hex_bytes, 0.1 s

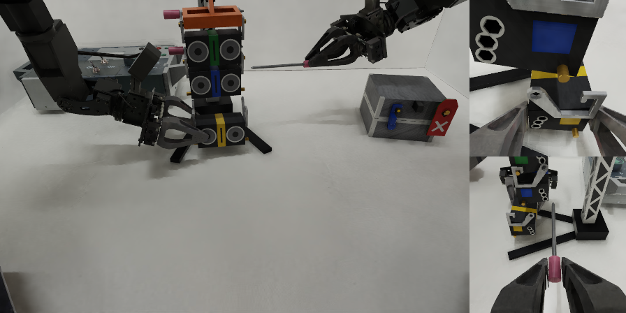R 143 180 526, -90 40 -15, -16 1 99, 11. L -67 269 434, 92 37 10, 13 -5 -99, 54. Camera 315, -1 61 79, 100 2 0

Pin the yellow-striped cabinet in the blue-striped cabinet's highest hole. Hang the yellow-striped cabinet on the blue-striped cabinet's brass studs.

7FE7FD7FA800800800EF28027FB7FD7FE806806CF7
